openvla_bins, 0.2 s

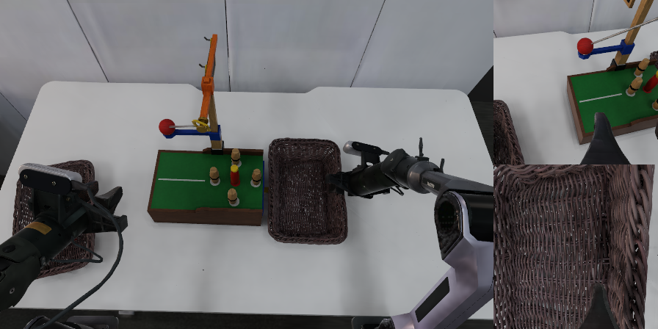R 245 64 895, -29 26 92, 95 18 25, 49. L -249 46 608, 25 -42 87, 97 18 -19, 40. Camera 884, 1 -48 -88

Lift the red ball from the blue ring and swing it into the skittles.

121 121 96 141 130 115 128 133 106 135 105 138 93 128
